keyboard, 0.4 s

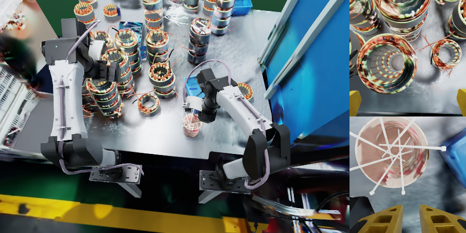R 143 735 404, -3 99 12, 28 -10 95, 15. L -252 560 476, 3 88 47, 100 1 -7, 94. Camera 878, 2 88 48, 100 -2 0

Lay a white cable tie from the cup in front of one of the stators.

R> a5 f9 s4 k3 e2 l1 x1
